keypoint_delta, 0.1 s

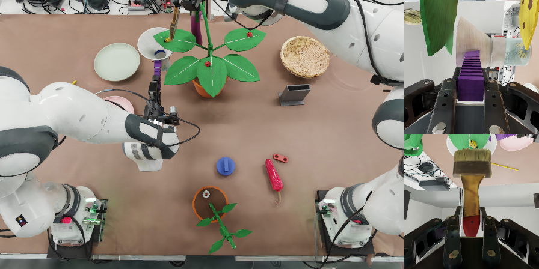R -76 564 651, -82 53 21, -23 2 -97, 30. L -188 830 532, 3 -9 100, 0 100 9, 23. Camera 1053, -1 94 35, 100 1 0

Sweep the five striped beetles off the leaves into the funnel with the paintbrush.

R504510498493501471507501530 L484493496503484499503530504
